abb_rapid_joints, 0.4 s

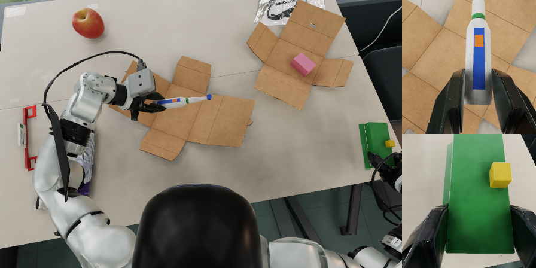R joints 5 -60 -42 26 24 35 58, 214 -452 75, 76 2 -65, -2 -100 -6, 49. L joints -69 60 -45 20 -33 26 -71, 339 104 114, 13 -73 -67, -98 -20 2, 24. Camera 76 3 671, 31 0 -95, 0 -100 0
T_ROB_R: MoveAbsJ [4.8,-60.2,-42.0,26.1,23.5,34.9,57.7], vmax, fine, tool0;
T_ROB_R: g_MoveTo 48.9;
T_ROB_L: MoveAbsJ [-69.1,59.7,-45.0,19.6,-33.2,26.2,-70.9], vmax, fine, tool0;
T_ROB_L: g_MoveTo 23.9;

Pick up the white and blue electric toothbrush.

T_ROB_R: MoveAbsJ [4.9,-61.1,-40.8,28.1,22.8,33.6,58.5], vmax, fine, tool0;
T_ROB_R: g_MoveTo 38.5;
T_ROB_L: MoveAbsJ [-74.3,51.9,-48.3,13.8,-31.7,28.2,-71.8], vmax, fine, tool0;
T_ROB_L: g_MoveTo 9.3;
